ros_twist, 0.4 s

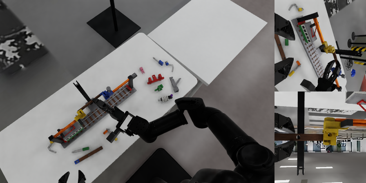R 626 -40 179, 97 25 -1, 1 -1 100, 17. L 394 227 270, 67 -49 -56, -59 -81 1, 38. Camera 242 6 1053, 28 -27 -92, -69 -72 0

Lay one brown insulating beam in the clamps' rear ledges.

right_twist: {linear: {x: -0.002, y: 0.009, z: -0.012}, angular: {x: 0.00, y: 0.00, z: 0.00}}
right_gripper: {position: 0.000}
left_twist: {linear: {x: 0.000, y: 0.000, z: 0.000}, angular: {x: 0.00, y: 0.00, z: 0.00}}
left_gripper: {position: 0.038}
